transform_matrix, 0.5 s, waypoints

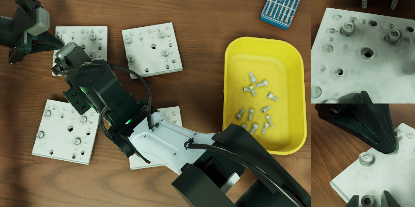R 422 164 56, 61 62 -50, 71 -71 -2, 16. L 483 206 48, 6 -80 -59, -99 -11 6, 0. Camera 142 4 712, 30 -2 -95, 0 -100 2
right matrix: 0.365 0.708 0.605 0.422 0.340 -0.706 0.621 0.164 0.867 -0.021 -0.498 0.056; gripper: 0.016
left matrix: 0.114 -0.992 0.057 0.483 -0.586 -0.114 -0.802 0.206 0.802 0.058 -0.595 0.048; gripper: 0.000

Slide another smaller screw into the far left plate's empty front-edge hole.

right matrix: 0.482 0.564 0.671 0.414 0.319 -0.826 0.465 0.107 0.816 -0.010 -0.578 0.136
left matrix: 0.134 -0.991 0.031 0.477 -0.617 -0.108 -0.779 0.209 0.775 0.085 -0.626 0.033
